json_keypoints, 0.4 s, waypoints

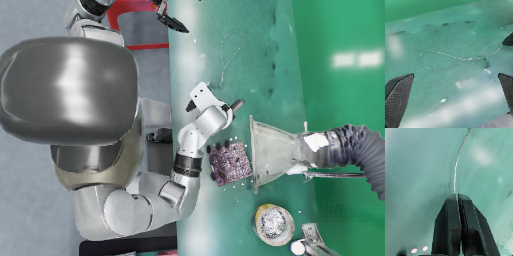R 249 80 24, 35 35 -87, 69 53 50, 1. L 165 277 164, 76 -32 -57, -37 -93 2, 82. Camera 147 -83 741, 1 16 -99, 100 -5 0
{"right": {"points": [206.6, 37.9, 128.0, 242.1, 74.5, 18.9, 256.3, 85.4, 29.1]}, "left": {"points": [74.2, 315.3, 232.3, 145.9, 229.9, 164.6, 184.2, 324.6, 162.9]}}

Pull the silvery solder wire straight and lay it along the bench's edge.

{"right": {"points": [194.9, 13.9, 128.2, 223.4, 63.2, 22.1, 238.5, 71.7, 32.0]}, "left": {"points": [74.2, 315.3, 232.4, 145.9, 229.9, 164.7, 184.2, 324.7, 162.9]}}
